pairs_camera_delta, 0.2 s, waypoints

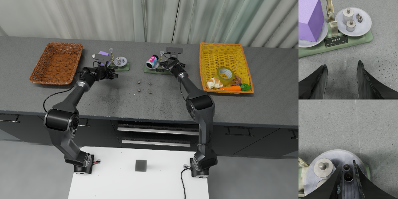R 133 -217 1082, 3 -25 97, 100 8 -1, 10. L -225 -155 994, 13 -23 96, 98 20 -8, 40. Camera 882, 2 -50 -86

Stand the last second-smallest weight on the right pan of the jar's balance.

R: position x=-1 y=+1 z=+4 rotation rx=+0.1 ry=-0.3 rz=+0.5 grip=-3 | L: rotation rx=+0.0 ry=+0.0 rz=+0.1 grip=-1
